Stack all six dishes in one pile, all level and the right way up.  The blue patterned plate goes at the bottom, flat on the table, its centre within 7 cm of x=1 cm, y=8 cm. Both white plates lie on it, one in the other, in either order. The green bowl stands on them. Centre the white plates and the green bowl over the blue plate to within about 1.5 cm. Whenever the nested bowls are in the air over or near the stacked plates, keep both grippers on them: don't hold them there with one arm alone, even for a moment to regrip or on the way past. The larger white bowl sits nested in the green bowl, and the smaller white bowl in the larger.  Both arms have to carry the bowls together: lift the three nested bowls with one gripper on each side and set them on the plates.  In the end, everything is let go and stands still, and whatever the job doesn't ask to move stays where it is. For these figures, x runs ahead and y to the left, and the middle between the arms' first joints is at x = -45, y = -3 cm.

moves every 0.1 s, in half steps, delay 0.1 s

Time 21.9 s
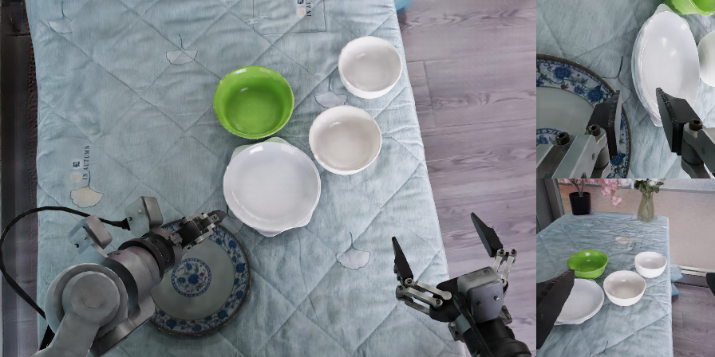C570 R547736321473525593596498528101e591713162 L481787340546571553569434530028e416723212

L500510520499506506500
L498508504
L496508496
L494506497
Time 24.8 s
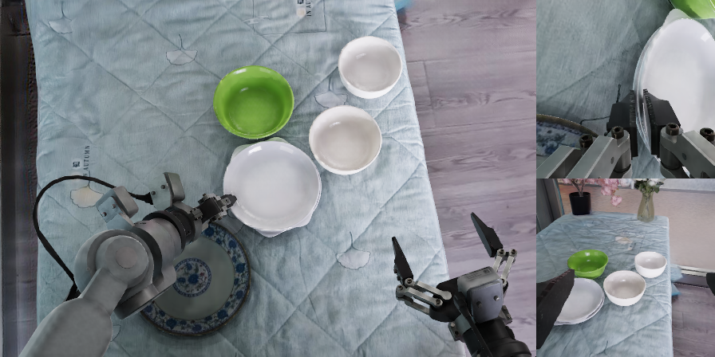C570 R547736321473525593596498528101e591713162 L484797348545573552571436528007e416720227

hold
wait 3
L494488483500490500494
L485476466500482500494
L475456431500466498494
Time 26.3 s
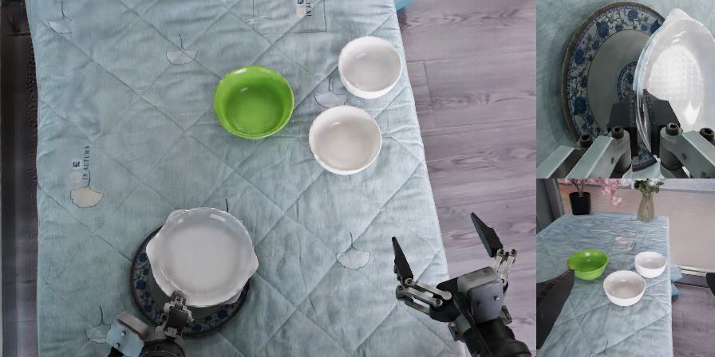C570 R547736321473525593596498528101e591713162 L463790307497572569533435569007e417722180

L490506465502484498494
L495498487502492498494
L502494500e513504489
L503492508e511504495
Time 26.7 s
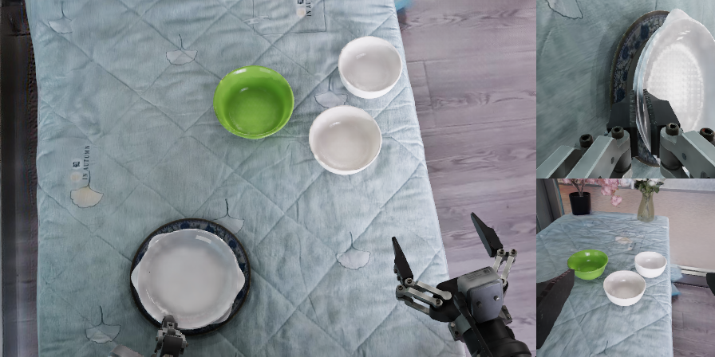C570 R547736321473525593596498528101e591713162 L462792302493572569527435571007e420721175

L502494504
L499494506
L501494506
L501492506
L501492506
L501492506
L501494506
L501494506
L501494506
L501494506
L501494506
L501494506
L501494506
L500496504
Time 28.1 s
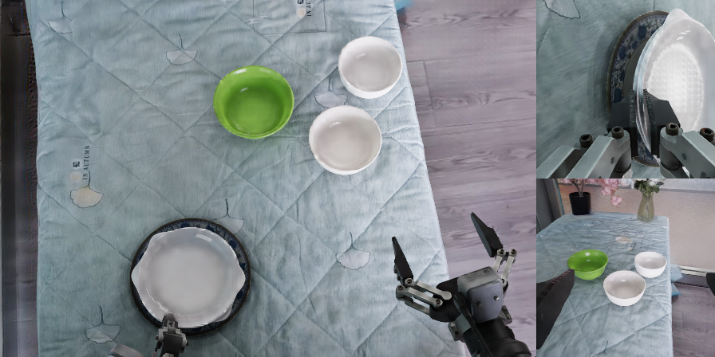C570 R547736321473525593596498528101e591713162 L462791302493572569527435571007e421722174

L500496502
hold
hold
hold
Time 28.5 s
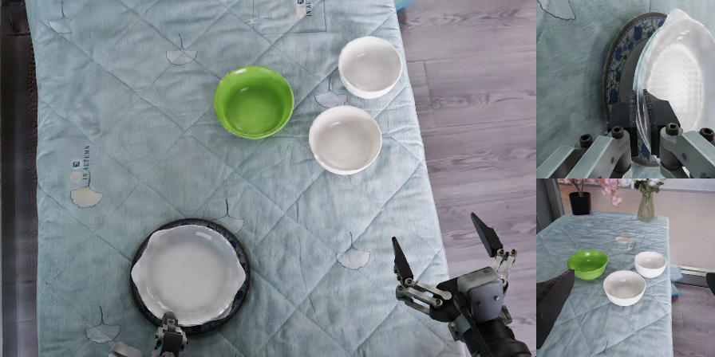C570 R547736321473525593596498528101e591713162 L462791302493572569527434570007e421722174

hold
L500514504
L499526506
L500530504
L500526502
L502514502500500500514e521508494
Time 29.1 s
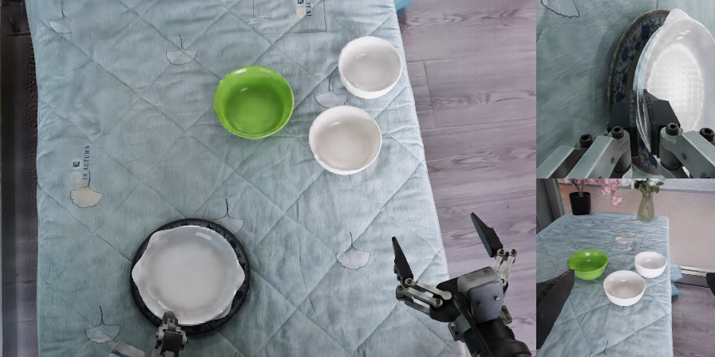C570 R547736321473525593596498528101e591713162 L462795303493572570527434570007e422723175

L504504502500500500514e521508494
L502500502498498500511
L500502500
hold
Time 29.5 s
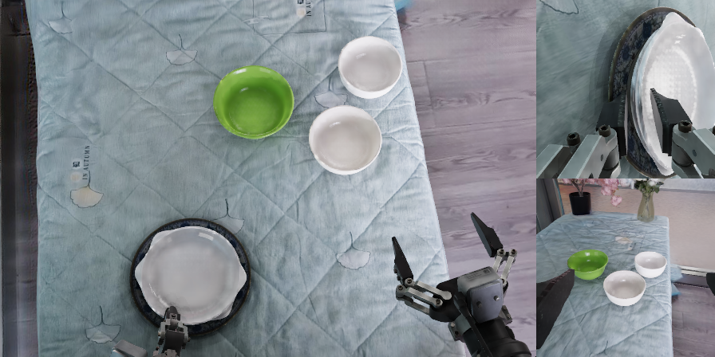C570 R547736321473525593596498528101e591714162 L462795304493572569527434571018e425724174

hold
L502504498
L502504498
hold
L500504498
L500504498
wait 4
R498516518494504501489 L501486486
R495532534489508505489 L503472472
R490554561481514508470e491552571 L503450468
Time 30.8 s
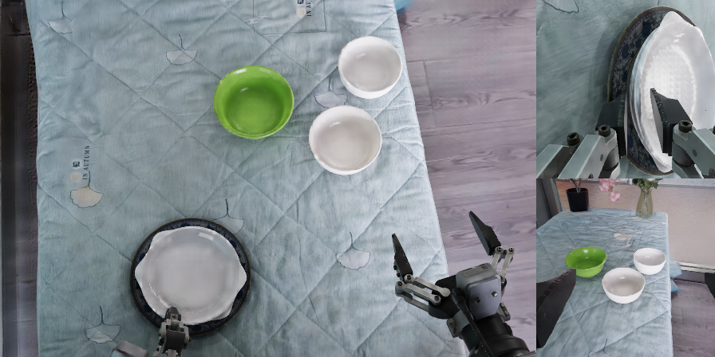C570 R547739324475528593597500526093e589717167 L462793302492572569527435571018e424723173

R486576581475518510475e486562599 L503438470
R479582592473518509463 L504442484e499488472
R480588594473520511475 L501454490e506492477
R482588597473520513472e449552621 L498476496
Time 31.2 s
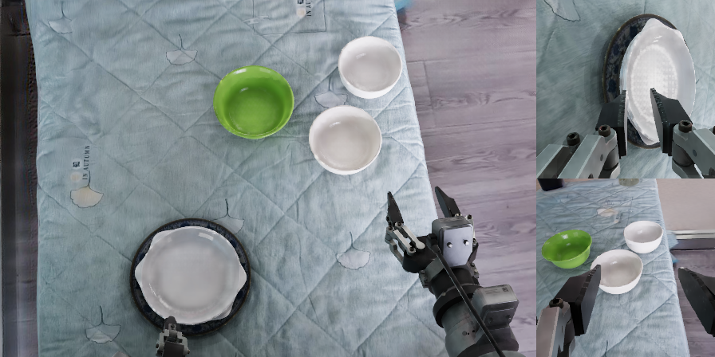C570 R545756341486545588599511511053e582728185 L463783298493572569527435571018e423721169

R482594595471520513483e459538628 L498490500
R485590587473518507488
R482586579473518509495
R485574565477516508500e468508597
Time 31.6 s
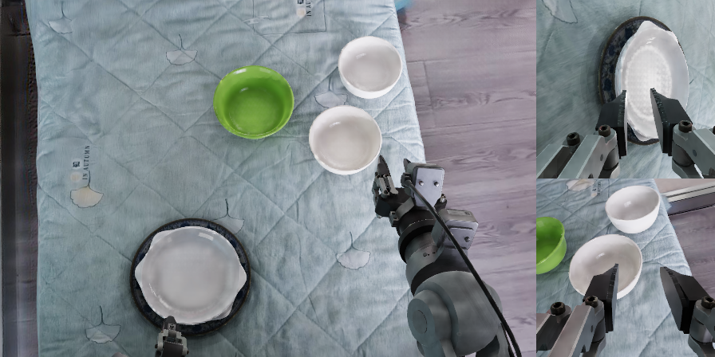C570 R542774358493561579598519494036e572735207 L463782298493572569527435571018e423720168

R492560556481514506500e493500586
R498546540488508503500
R495534530490506503500
R497520514494504501500
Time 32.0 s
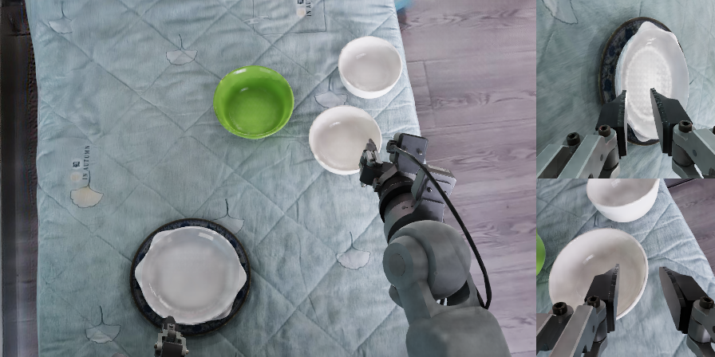C570 R541783366497569573596521484035e568735220 L463782297493572569527435571018e423720168

R499506506e515498512
R502504500e522498504
hold
hold
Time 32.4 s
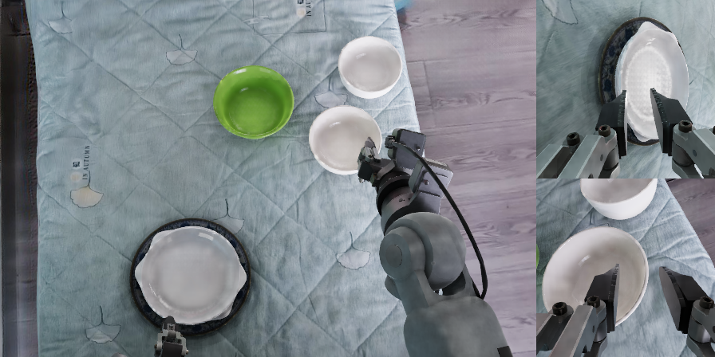C570 R541784367497569572596521484035e569735222 L463782297493572569527435571018e423720168

hold
hold
R503510506
R507522515
R506528517e538492526
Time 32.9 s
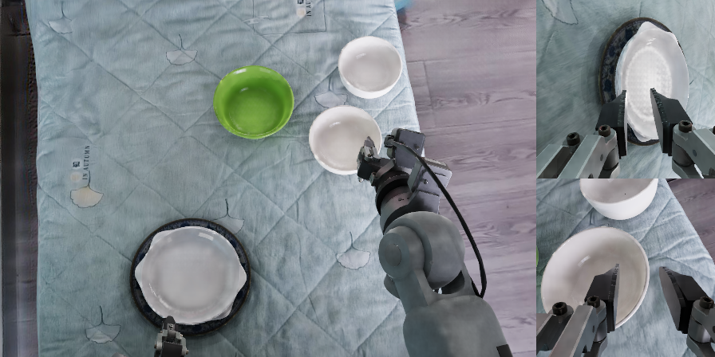C570 R541786369497569572596522483035e570735224 L463782297493572569527435571018e423720168

R505530515e545490529
R505524513
R497522508
R497510506500498500465e519494512
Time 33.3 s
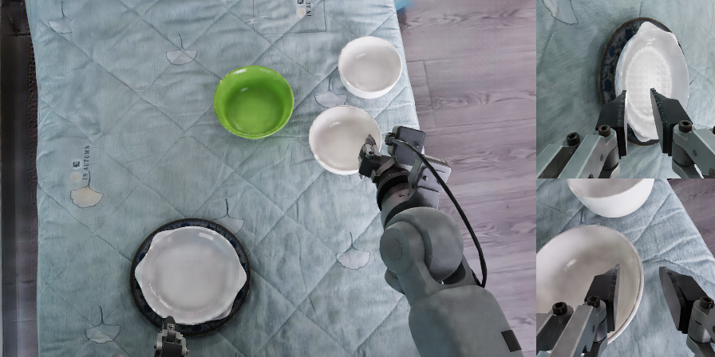C570 R542791371497569572596521483035e575734228 L463782297493572569527435571018e423720168

R498504502500500500465e519496508
R502500502500500500475
R496500500500498500494
hold
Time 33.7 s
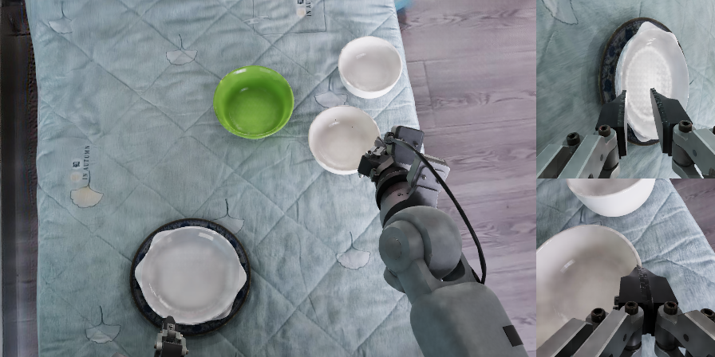C570 R542791372497569572596522484003e577733229 L463782297493572569527435571018e423720168

hold
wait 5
R494480501
R490458503
R472418515502496502497e521490526
